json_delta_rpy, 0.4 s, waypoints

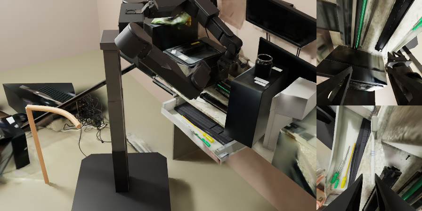R 461 98 40, 5 12 -99, 58 80 12, 28. L 613 126 211, -18 28 -94, -65 -76 -10, 84. Base. Camera 173 -1616 1154, 3 82 -56, 100 -4 0

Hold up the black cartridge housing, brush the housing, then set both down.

{"right": {"position": {"x": 2.8, "y": 4.1, "z": -1.7}, "rotation": {"roll": -1.6, "pitch": -0.6, "yaw": 0.6}}, "left": {"rotation": {"roll": -0.1, "pitch": 0.0, "yaw": 0.0}}}
